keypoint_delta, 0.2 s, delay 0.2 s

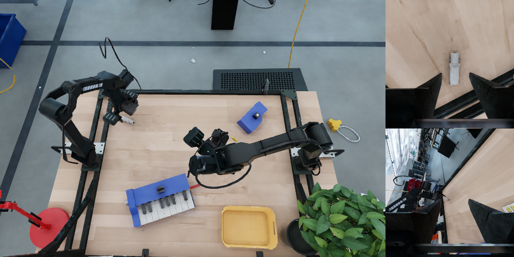R -3 800 336, -46 46 76, 54 82 -17, 54. L -340 976 517, 1 99 -15, -45 -13 -88, 54. Camera 1013, -1 91 42, 100 2 0

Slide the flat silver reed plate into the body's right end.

R500500500498496500502504499 L485494486520510521525490530
